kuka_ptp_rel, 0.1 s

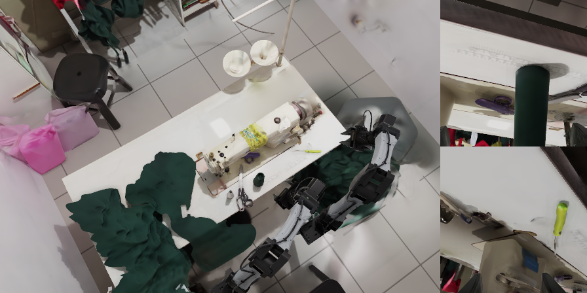R joints -62 109 87 -69 -35 67, 253 -497 124, 51 28 -81, -71 66 -22, 36. L joints -72 115 95 -59 -32 95, 215 -143 116, 55 2 -83, -24 96 -13, 77. Camera 153 208 1535, 24 -16 -96, -54 -84 0

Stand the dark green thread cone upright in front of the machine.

R: GRIP(36.3)
L: PTP_REL {A1 0.08, A2 0.13, A3 0.16, A4 -0.19, A5 -0.01, A6 -0.01}
L: GRIP(78.3)
